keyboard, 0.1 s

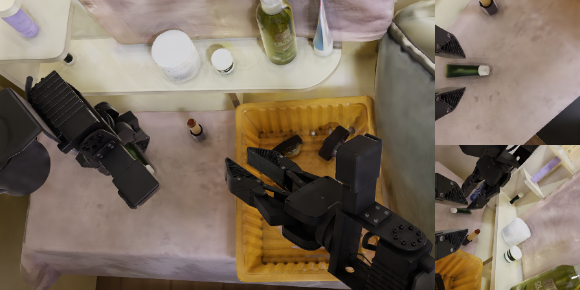R -108 707 201, -73 34 59, 67 54 51, 35. L -314 807 254, -7 99 8, -76 0 -65, 42. Camera 866, -19 93 30, 98 20 0

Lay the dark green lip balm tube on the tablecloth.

L> d1 f5 w1 k1 l1 x5
